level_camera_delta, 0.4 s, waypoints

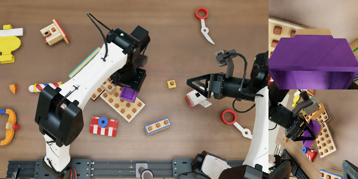R 189 640 223, -80 50 33, 59 74 32, 65. L -3 765 242, 14 97 -22, 91 -21 -36, 52. Camera 896, 1 96 29, 100 -1 0

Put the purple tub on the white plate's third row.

R501499499497500501500 L462527485499527521484
